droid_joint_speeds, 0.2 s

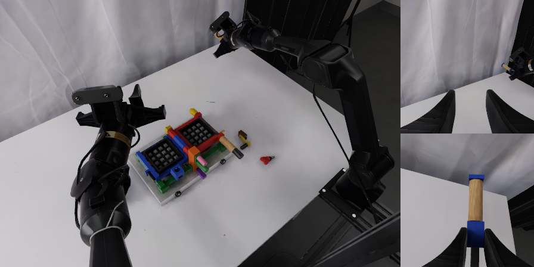R joints -8 133 -110 -37 28 17, 627 -371 137, 73 -31 -61, -4 -91 41, 18. L joints -16 80 -52 54 -29 -54, 402 110 328, 80 -59 -11, -58 -81 8, 31. Camera 0 227 697, 49 -37 -79, -60 -80 0

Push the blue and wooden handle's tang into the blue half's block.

[0.13, -0.22, 0.29, -0.40, -0.29, -0.17, 0.96, 0.04, 0.41, -0.27, 0.75, -0.50, -0.29, 0.68]
